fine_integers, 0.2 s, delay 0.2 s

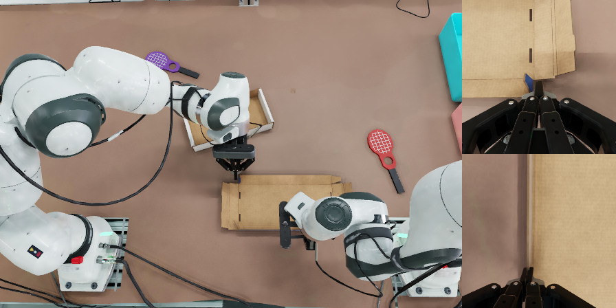R 27 -164 38, 0 0 -100, 100 -1 0, 4. L 205 52 31, -59 1 -80, 2 100 0, 0. Camera -65 22 1036, 33 4 -94, 1 -100 -4
2667,-16433,3846,-22290,-22127,-13,354,20505,5153,3088,-234,-25063,-8,25

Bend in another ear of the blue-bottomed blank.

2668,-16430,3849,-22297,-22124,3,0,22233,7730,5831,-138,-25332,26,47
